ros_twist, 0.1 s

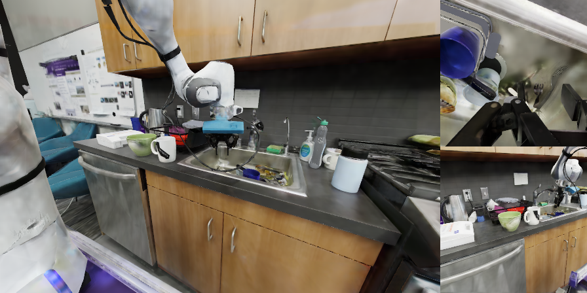R 504 -185 224, 27 4 -96, -27 96 -3, 44. Camera -47 -371 422, 90 32 -28, 35 -94 3

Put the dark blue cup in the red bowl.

twist: {linear: {x: 0.067, y: -0.161, z: -0.093}, angular: {x: -0.04, y: -0.01, z: -0.80}}
gripper: {position: 0.044}
